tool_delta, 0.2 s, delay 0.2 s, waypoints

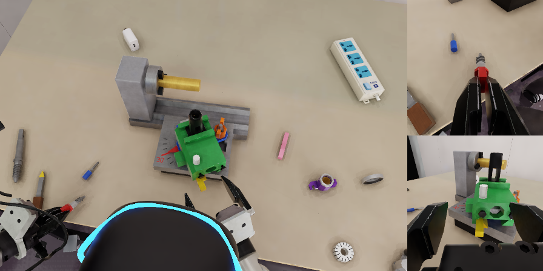R 5 578 189, -45 1 89, 89 0 45, 70. L -282 668 173, 58 50 64, 75 -1 -67, 7. Camera 710, 0 89 46, 100 0 0

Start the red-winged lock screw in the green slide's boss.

R500500500500500500501 L505498499500502500493
